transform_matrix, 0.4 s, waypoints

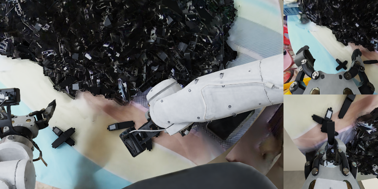R 339 -81 75, 9 7 -99, 94 33 11, 18. L 456 242 142, 79 -13 -59, -16 -99 0, 120. Camera 188 7 968, 25 -7 -97, -26 -97 0
right matrix: -0.338 0.937 0.089 0.339 0.941 0.333 0.065 -0.081 0.031 0.105 -0.994 0.075; gripper: 0.018
left matrix: 0.586 -0.158 0.794 0.456 -0.097 -0.987 -0.125 0.242 0.804 -0.004 -0.594 0.142; gripper: 0.120

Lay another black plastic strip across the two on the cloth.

right matrix: -0.172 0.983 0.062 0.336 0.985 0.170 0.031 -0.090 0.020 0.067 -0.998 0.057; gripper: 0.000
